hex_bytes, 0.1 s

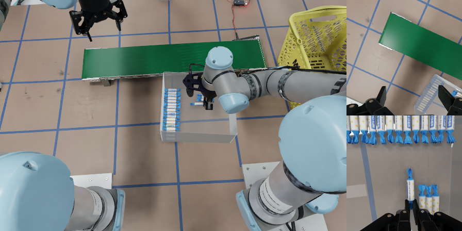R 131 878 429, -1 100 0, 4 0 100, 11. L -210 554 503, -5 100 -2, 88 5 48, 89. Camera 897, -1 92 39, 100 1 0

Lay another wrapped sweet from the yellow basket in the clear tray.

7CF7FA804800800800FFF800800800800800800000
